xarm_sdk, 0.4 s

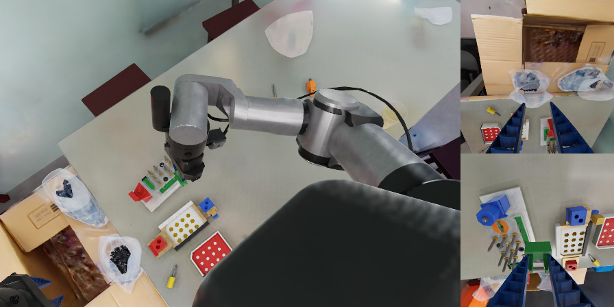R 402 -50 135, 1 24 -97, -99 10 1, 26. L 350 311 190, 15 -5 -99, 99 9 14, 35. Camera 142 -1 886, 28 -23 -93, -64 -76 0
right.set_servo_cartesian([402.2, -49.6, 135.5, 179.3, 14.0, -96.0])
right.set_gripper_position(215)
left.set_servo_cartesian([350.2, 311.3, 190.5, 171.8, 3.4, 94.9])
left.set_gripper_position(292)

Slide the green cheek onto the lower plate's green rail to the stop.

right.set_servo_cartesian([410.3, 11.8, 118.4, 179.6, 14.1, -87.9])
right.set_gripper_position(113)
left.set_servo_cartesian([350.2, 311.3, 190.4, 171.8, 3.4, 94.9])
left.set_gripper_position(289)
